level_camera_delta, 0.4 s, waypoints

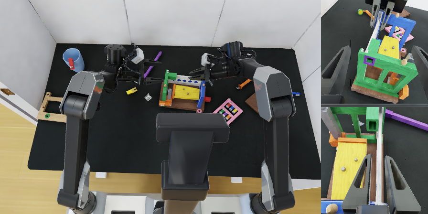R 123 835 493, -88 47 11, 13 1 99, 20. L -11 793 487, 98 16 7, 10 -18 -98, 83. Camera 968, -1 92 39, 100 1 0

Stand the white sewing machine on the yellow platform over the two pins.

R530482498501501500501 L500500500500500500501
